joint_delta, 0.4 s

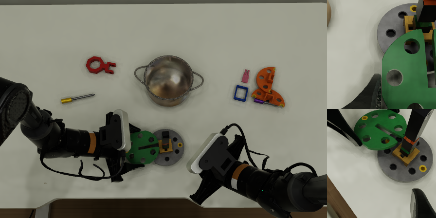R joints 48 99 -15 -5 -35 -1, 192 -75 117, 42 56 -71, 80 -60 1, 26. L joints -19 127 -33 59 -48 3, 237 71 35, 12 -74 -66, -99 -16 0, 82. Camera 6 -3 885, 37 1 -93, 3 -100 0

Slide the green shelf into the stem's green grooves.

R500500500500500500499 L487498498485502495495
